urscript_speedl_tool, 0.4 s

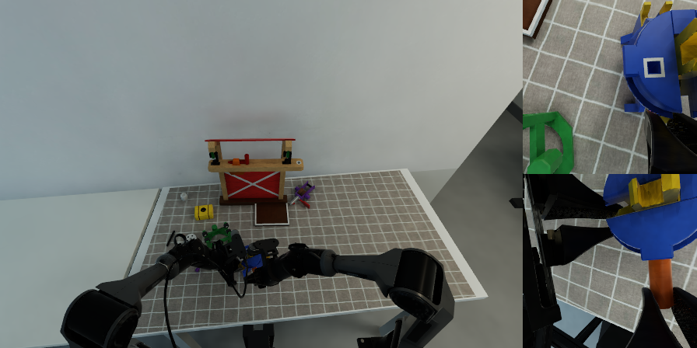R -9 814 298, -38 92 12, 89 33 33, 16. L -79 834 350, 45 87 19, 37 1 -93, 12. Camera 889, 0 75 67, 100 0 0

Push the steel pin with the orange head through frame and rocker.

speedl(in_tool([0.000, 0.002, -0.002, 0.05, 0.00, 0.01]), a=5) # right
rq_move(255) # right
speedl(in_tool([0.000, 0.000, 0.000, 0.00, 0.00, 0.00]), a=5) # left
rq_move(255) # left
